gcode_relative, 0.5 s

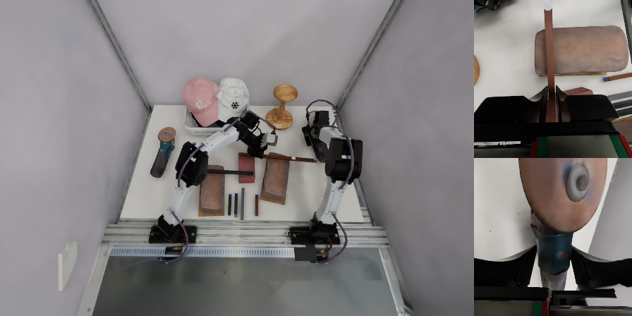R 487 -397 33, 56 -22 -80, 14 -93 35, 70. L 354 -90 98, -15 -71 -68, -98 19 2, 14. Camera -178 15 964, 51 2 -86, 1 -100 -1

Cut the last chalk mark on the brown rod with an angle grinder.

T1 G91 G1 X26.5 Y-6.1 Z47.9 A-2.1 B-8.9 C-0.4 S29.7
T2 G91 G1 X0.0 Y0.0 Z0.0 A0.0 B0.0 C0.0 S0.0
